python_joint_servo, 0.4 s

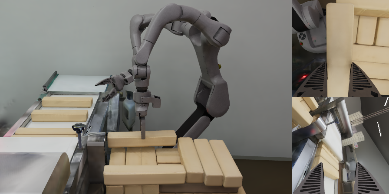R joints 37 -48 -158 -125 30 -18 -57, 601 -87 248, 86 46 -21, 32 -16 93, 97. L joints -56 -15 -170 -98 10 -26 22, 458 236 111, 0 0 -100, 26 97 0, 72. Camera 977 1682 876, -33 -88 -34, -94 35 0
right.servo_j([0.650, -0.839, -2.751, -2.188, 0.527, -0.313, -0.989])
right.gripper.move(0.097)
left.servo_j([-0.985, -0.261, -2.963, -1.712, 0.166, -0.454, 0.378])
left.gripper.move(0.072)

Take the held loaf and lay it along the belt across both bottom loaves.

right.servo_j([0.515, -0.835, -2.703, -2.179, 0.274, -0.401, -0.992])
right.gripper.move(0.099)
left.servo_j([-1.074, -0.268, -2.967, -1.738, 0.193, -0.507, 0.412])
left.gripper.move(0.067)
